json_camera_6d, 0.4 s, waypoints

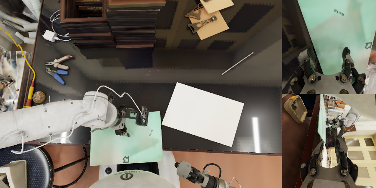R 145 281 688, -88 -47 10, 0 -22 -98, 40. L -52 126 749, 38 32 87, -9 95 -30, 85. Camera 775, 0 -19 -98
{"right": {"position": [0.145, 0.281, 0.688], "rotation": [-0.476, 0.858, -0.194, 0.003, -0.219, -0.976], "gripper": 0.040}, "left": {"position": [-0.052, 0.126, 0.749], "rotation": [0.921, -0.036, -0.387, -0.091, 0.948, -0.304], "gripper": 0.085}}

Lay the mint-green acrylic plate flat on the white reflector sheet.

{"right": {"position": [0.118, 0.286, 0.720], "rotation": [-0.476, 0.859, -0.187, 0.006, -0.210, -0.978], "gripper": 0.040}, "left": {"position": [-0.052, 0.116, 0.726], "rotation": [0.923, -0.037, -0.384, -0.088, 0.949, -0.302], "gripper": 0.085}}
